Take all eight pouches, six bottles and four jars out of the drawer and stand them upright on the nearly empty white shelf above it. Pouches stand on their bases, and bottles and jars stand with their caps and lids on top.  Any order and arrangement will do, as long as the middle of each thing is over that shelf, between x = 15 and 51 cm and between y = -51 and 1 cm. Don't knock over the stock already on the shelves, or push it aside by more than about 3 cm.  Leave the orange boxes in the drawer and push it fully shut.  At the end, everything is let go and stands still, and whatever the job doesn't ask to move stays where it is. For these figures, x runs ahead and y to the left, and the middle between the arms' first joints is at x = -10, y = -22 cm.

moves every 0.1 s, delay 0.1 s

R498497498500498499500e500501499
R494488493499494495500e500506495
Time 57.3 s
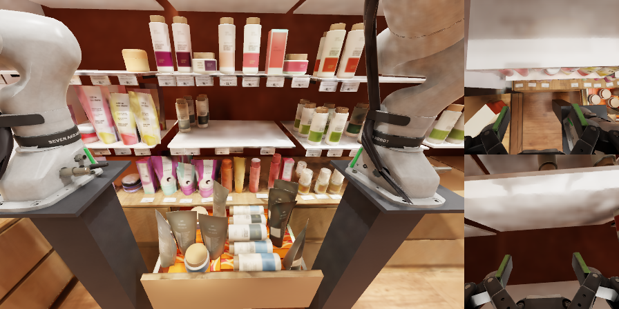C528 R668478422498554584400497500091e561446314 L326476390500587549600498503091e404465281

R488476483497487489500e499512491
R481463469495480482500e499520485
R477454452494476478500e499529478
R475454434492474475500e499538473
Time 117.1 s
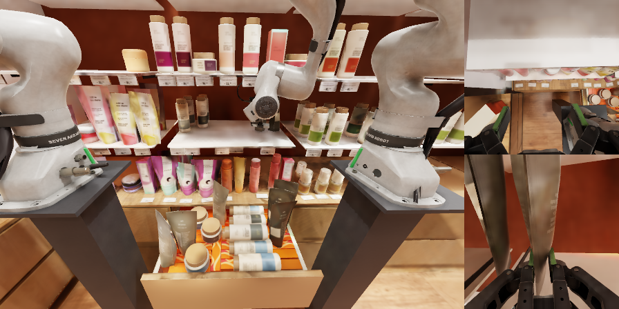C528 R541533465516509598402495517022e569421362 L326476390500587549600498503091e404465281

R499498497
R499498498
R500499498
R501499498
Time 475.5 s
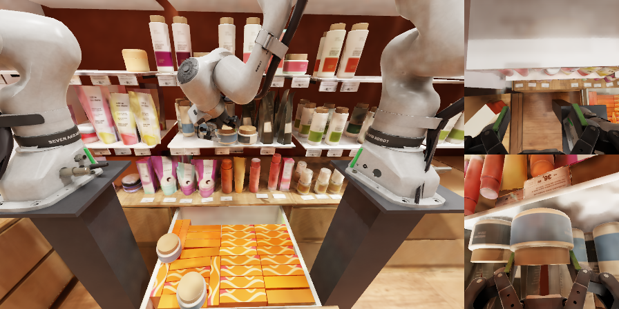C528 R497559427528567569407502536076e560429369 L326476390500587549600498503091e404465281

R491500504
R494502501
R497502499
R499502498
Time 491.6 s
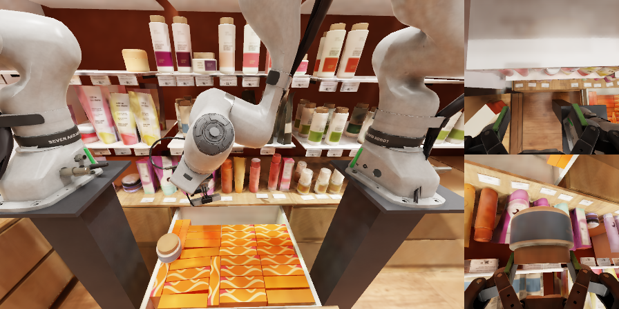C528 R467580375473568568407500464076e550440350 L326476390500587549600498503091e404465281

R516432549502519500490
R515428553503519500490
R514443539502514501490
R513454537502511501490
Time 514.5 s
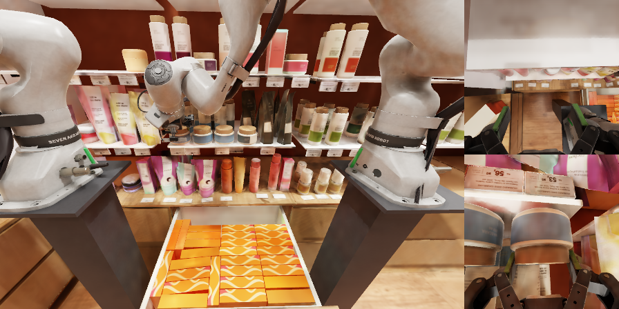C528 R442561427486567573402500481079e546447369 L326476390500587549600498503091e404465281

R500501500500501500512
R502503500
R503504500
R503504500
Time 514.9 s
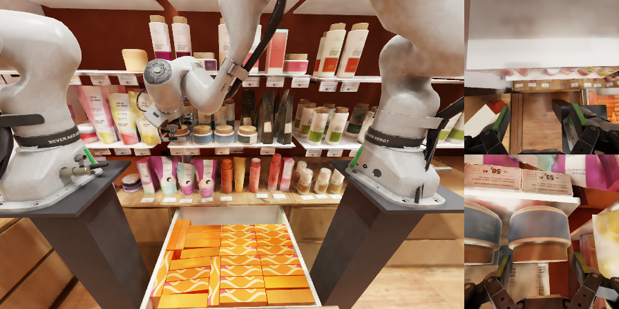C528 R442561428486567573402500481091e545447369 L326476390500587549600498503091e404465281

R503503500
R502501500
hold
hold
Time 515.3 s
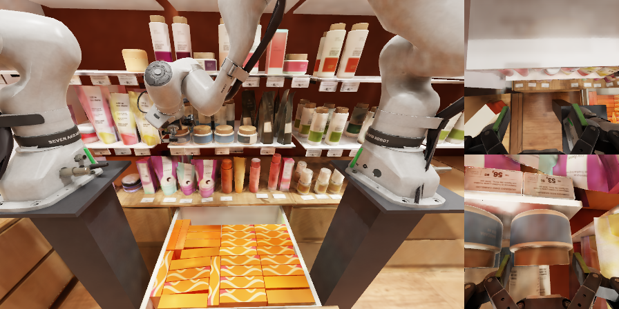C528 R442562428486567573402500481091e545447368 L326476390500587549600498503091e404465281

R504487486
R506475473
R509469460
R513465452
R520467450
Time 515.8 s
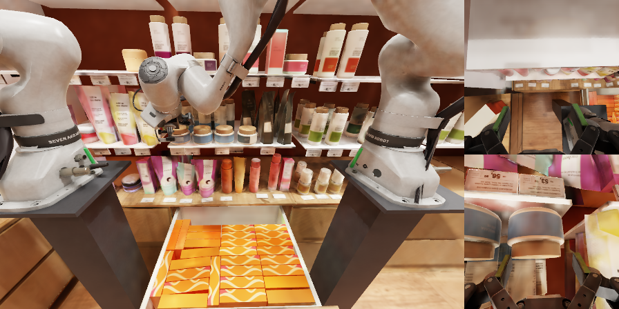C528 R440556420485565574402500480091e547445366 L326476390500587549600498503091e404465281

R526476449498501499460
R529485450497501499460
R530492451497501498460
R531504454496502498460
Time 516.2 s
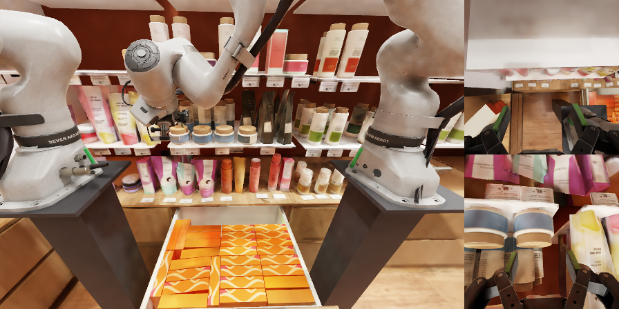C528 R443551406484565574402499480060e549440360 L326476390500587549600498503091e404465281

R532513457496502498460
R532520459496501498460
R527516471496501498461
R526518472496501498476
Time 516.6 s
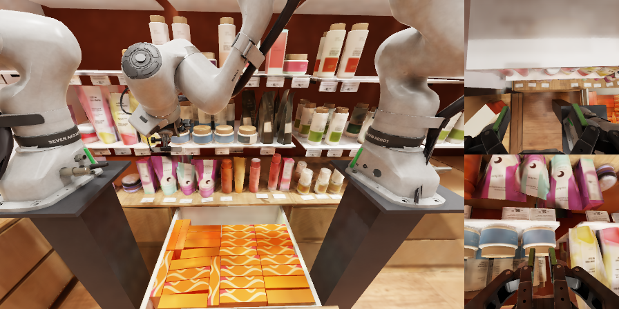C528 R449557394485567573402499480011e550439357 L326476390500587549600498503091e404465281

R525520471496501498490
R526525466496501498500
R522521471497501499500
R521524469497501499500
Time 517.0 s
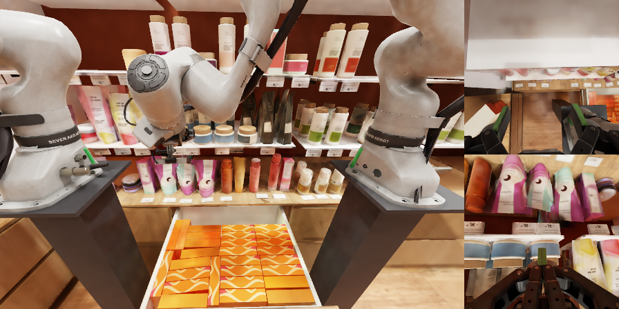C528 R453563387486568571402499481000e550439354 L326476390500587549600498503091e404465281

R521527469497501498500
R522531466496501498500
R519526472497501498500
R520526471497501498500
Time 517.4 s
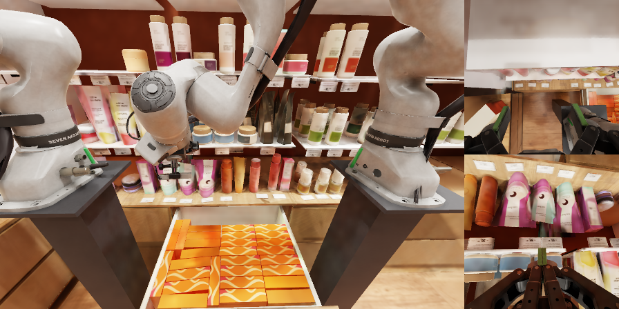C528 R457571379486570570402499481000e549441351 L326476390500587549600498503091e404465281

R521527469496501498500
R523530465496501498500
R520524471496501498500
R521526470497501498500
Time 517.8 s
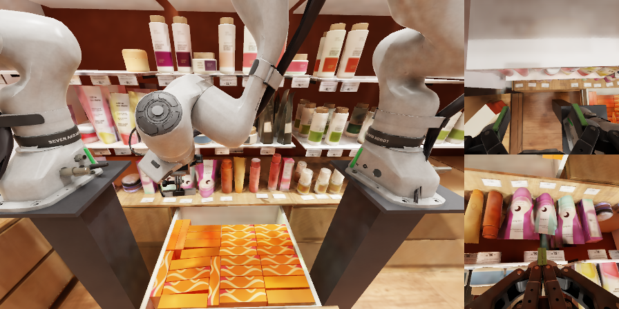C528 R461578371486571569402499481000e547444348 L326476390500587549600498503091e404465281

R521527469496501498500
R523530466496501498500
R520525471496501498500
R520526470496501498500
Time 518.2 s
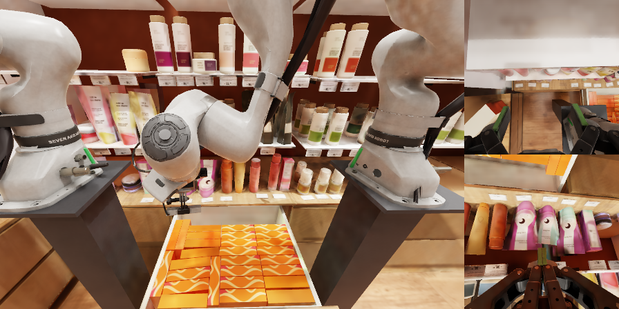C528 R465586363486572568402499481000e546447345 L326476390500587549600498503091e404465281

R520527469496501499500
R521530465496501499500
R518525470496501499500
R518527468496501498500
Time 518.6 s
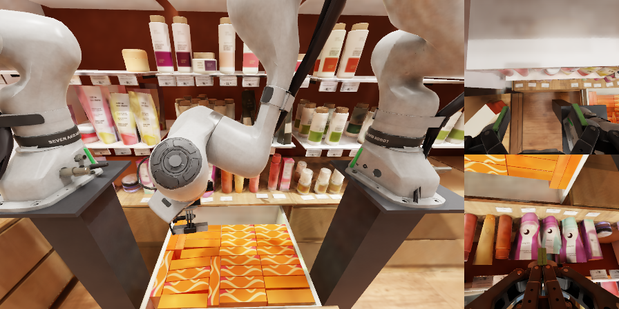C528 R470593355486573567402499481000e545451342 L326476390500587549600498503091e404465281

R517529467496501498500
R518532464495501498500
R515527470496501499500
R516528469496501499500e498517483
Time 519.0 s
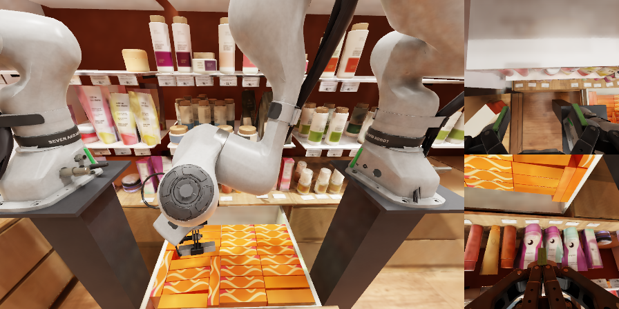C528 R475601347486574566402499481000e544455338 L326476390500587549600498503091e404465281

R516529467496501498500
R518532464496501498500
R514526471496501499500
R515528470496501499500
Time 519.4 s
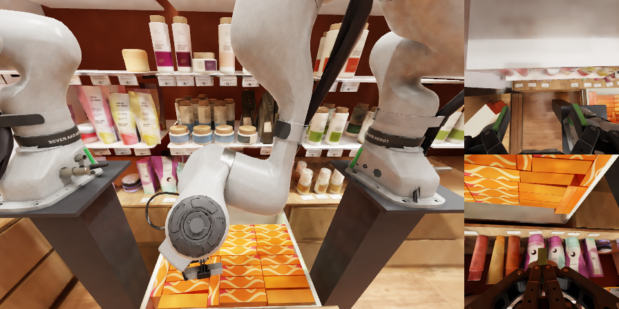C528 R479608339487575565402500480000e543461333 L326476390500587549600498503091e404465281

R516529468496501499500
R518532464496501498500
R516526469496501498500
R517528468496501498500
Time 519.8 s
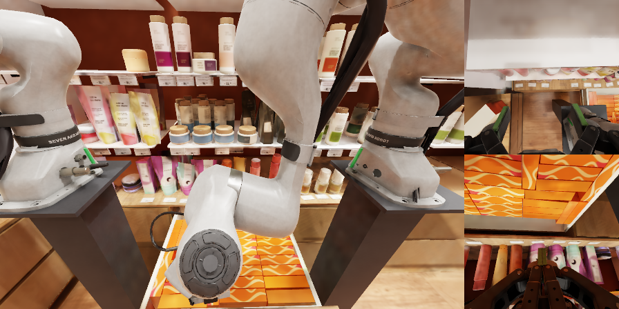C528 R483616331486576564402499480000e542466329 L326476390500587549600498503091e404465281

R518529467496502498500
R520531464496502498500
R517526470496502498500
R517527469497501498500
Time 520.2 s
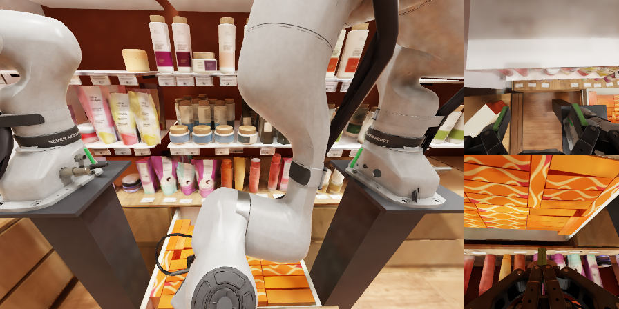C528 R487624323487577562402499480000e543472325 L326476390500587549600498503091e404465281

R518528468497501498500
R520531464497502498500
R518525470497502499500
R518526469498502499500
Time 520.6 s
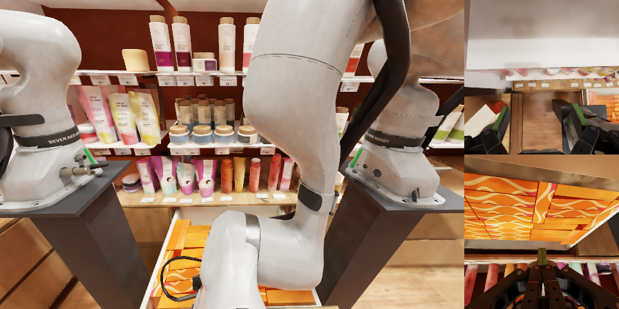C528 R492632315487578561402499480000e543479322 L326476390500587549600498503091e404465281

R519527469498502498500
R521529465498502498500
R518523471498502498500
R519525471498502498500
